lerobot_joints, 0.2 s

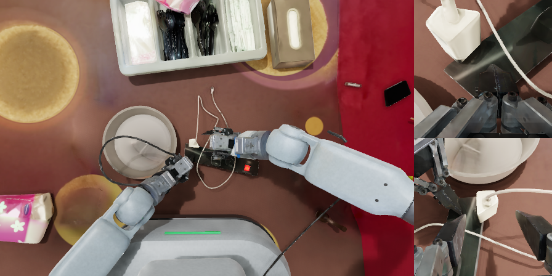R joints -21 40 -64 95 26 -9 -23, 295 -36 121, 3 64 -76, 100 -4 0, 55. L joints 84 -66 4 -96 4 22 12, 250 0 52, 40 -51 -76, -78 -62 0, 0. Camera 297 -7 926, 2 -5 -100, 0 -100 5
{"right_j1.pos": -21.3, "right_j2.pos": 39.8, "right_j3.pos": -64.4, "right_j4.pos": 94.9, "right_j5.pos": 26.2, "right_j6.pos": -9.5, "right_j7.pos": -22.6, "right_grip.pos": 54, "left_j1.pos": 84.2, "left_j2.pos": -65.7, "left_j3.pos": 4.5, "left_j4.pos": -95.6, "left_j5.pos": 4.1, "left_j6.pos": 22.1, "left_j7.pos": 12.5, "left_grip.pos": 0}

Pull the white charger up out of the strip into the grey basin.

{"right_j1.pos": -21.3, "right_j2.pos": 39.8, "right_j3.pos": -64.4, "right_j4.pos": 94.9, "right_j5.pos": 26.2, "right_j6.pos": -9.5, "right_j7.pos": -22.6, "right_grip.pos": 55, "left_j1.pos": 84.2, "left_j2.pos": -65.7, "left_j3.pos": 4.5, "left_j4.pos": -95.5, "left_j5.pos": 4.2, "left_j6.pos": 21.8, "left_j7.pos": 12.5, "left_grip.pos": 0}
